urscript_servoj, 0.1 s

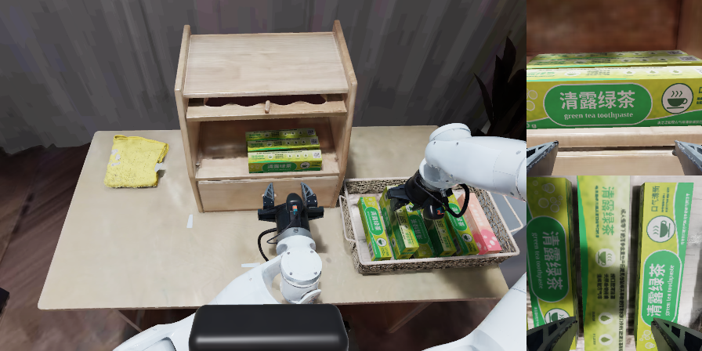R joints 37 -48 -78 -85 -42 -43 5, 458 -361 134, 9 1 -100, -5 100 0, 45. L joints 72 -86 -29 -98 -29 17 68, 482 -63 189, 98 3 -21, 3 -100 0, 70. Camera 1 3 910, 58 -1 -81, -1 -100 0
servoj([0.6404, -0.8443, -1.3661, -1.4749, -0.7245, -0.7524, 0.0791]) # right
rq_move(114) # right
servoj([1.2624, -1.5042, -0.5023, -1.7075, -0.5109, 0.3022, 1.1922]) # left
rq_move(37) # left

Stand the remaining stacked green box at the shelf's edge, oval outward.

servoj([0.6153, -0.8445, -1.3652, -1.4575, -0.7383, -0.7430, 0.0656]) # right
rq_move(38) # left
